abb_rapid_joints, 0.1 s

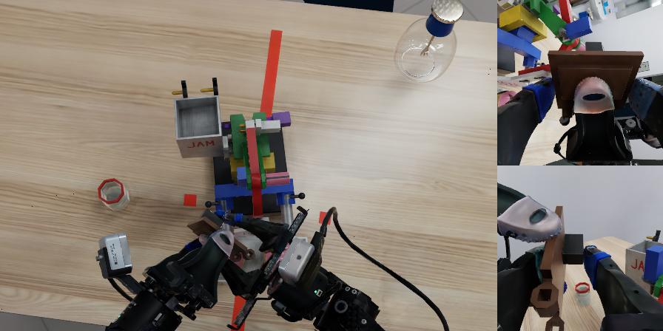R joints 0 36 -53 90 19 19 42, 204 36 230, 41 88 24, 91 -40 -11, 25. L joints 50 -11 15 125 -62 -11 7, 191 29 227, 85 -50 -17, -5 -39 92, 63. Camera 60 -25 895, 32 4 -95, 12 -99 0
T_ROB_R: MoveAbsJ [-0.1,35.8,-52.9,90.5,18.5,18.7,42.1], vmax, fine, tool0;
T_ROB_R: g_MoveTo 24.8;
T_ROB_L: MoveAbsJ [49.8,-11.1,15.2,125.0,-61.6,-11.2,6.9], vmax, fine, tool0;
T_ROB_L: g_MoveTo 62.9;

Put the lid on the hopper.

T_ROB_R: g_MoveTo 10.6;
T_ROB_L: g_MoveTo 49.2;
